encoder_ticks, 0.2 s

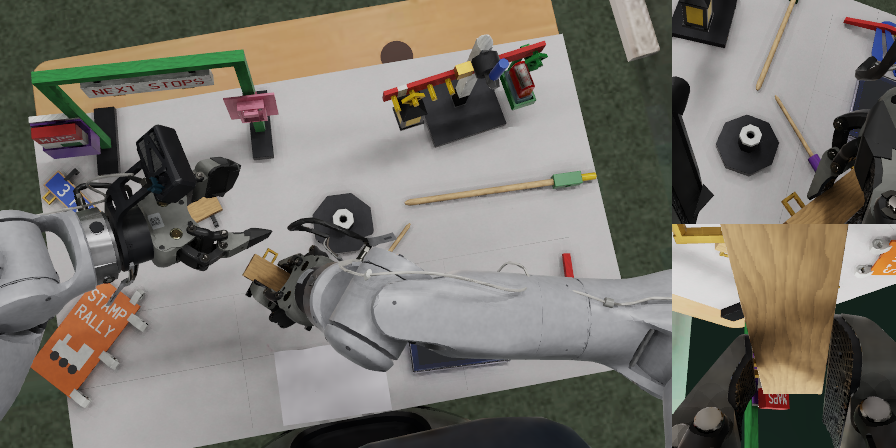R joints -36 -69 15 -109 136 -29 -71, 340 78 177, 28 41 -87, -77 63 5, 30. L joints 54 -37 -52 -102 15 -42 -32, 410 89 312, 18 -93 -34, -94 -26 22, 66. Camera 225 27 1186, 17 -3 -99, -17 -98 0
1638,1267,2222,804,3598,1718,1242,30,2666,1628,1457,890,2218,1570,1688,66

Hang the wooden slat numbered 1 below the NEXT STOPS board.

1657,1329,2232,719,3638,1734,1275,10,2681,1579,1444,934,2309,1503,1762,66
